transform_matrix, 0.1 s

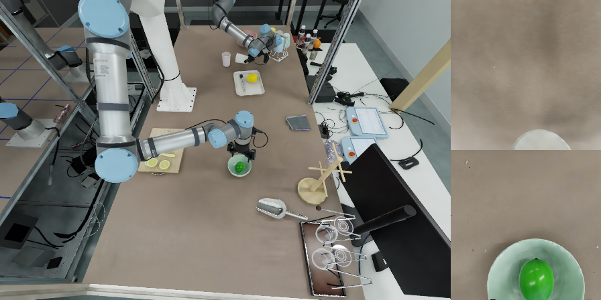R 480 -592 119, 0 0 -100, 93 -36 0, 88. L 515 447 59, -77 15 -62, -19 -98 0, 64. Camera 448 -1142 1009, -5 56 -83, 100 5 -3
right matrix: 0.355 0.935 0.001 0.480 0.935 -0.355 -0.001 -0.592 0.000 0.001 -1.000 0.119; gripper: 0.088
left matrix: 0.607 -0.186 -0.773 0.515 -0.115 -0.983 0.146 0.447 -0.786 0.000 -0.618 0.059; gripper: 0.064

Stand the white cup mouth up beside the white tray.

right matrix: 0.354 0.935 0.003 0.480 0.935 -0.354 -0.001 -0.591 0.000 0.003 -1.000 0.119
left matrix: 0.605 -0.186 -0.774 0.515 -0.115 -0.982 0.147 0.448 -0.788 0.000 -0.616 0.050; gripper: 0.023
